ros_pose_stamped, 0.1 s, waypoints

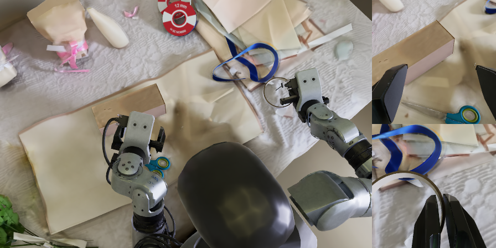R 260 -346 66, 79 -24 -57, -27 -96 2, 6. L 320 32 132, 66 -50 -56, -66 -74 -11, 71. Camera -2 105 961, 32 -18 -93, -49 -87 0
right_pose: {position: {x: 0.2598, y: -0.3463, z: 0.0658}, orientation: {x: 0.877, y: -0.116, z: 0.459, w: 0.075}}
right_gripper: {position: 0.0058}
left_pose: {position: {x: 0.3203, y: 0.0321, z: 0.1322}, orientation: {x: 0.817, y: -0.339, z: 0.451, w: 0.120}}
left_gripper: {position: 0.0713}

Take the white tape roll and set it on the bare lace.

right_pose: {position: {x: 0.2442, y: -0.3948, z: 0.0558}, orientation: {x: 0.875, y: -0.165, z: 0.446, w: 0.092}}
right_gripper: {position: 0.0000}
left_pose: {position: {x: 0.3208, y: 0.0327, z: 0.1318}, orientation: {x: 0.816, y: -0.340, z: 0.452, w: 0.119}}
left_gripper: {position: 0.0724}
